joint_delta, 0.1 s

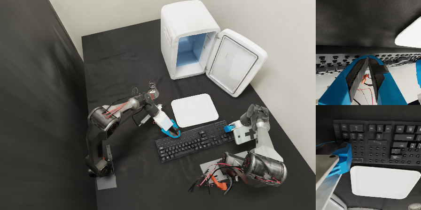R joints -39 68 -39 4 62 -81, 200 -379 33, 8 3 -100, -26 96 1, 20. L joints 35 114 -70 -51 61 93, 173 -76 31, -40 -56 -73, 64 -74 22, 0. Camera -135 26 955, 48 0 -88, -2 -100 -2

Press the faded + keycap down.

R499494479499528501499 L492519505511479497500
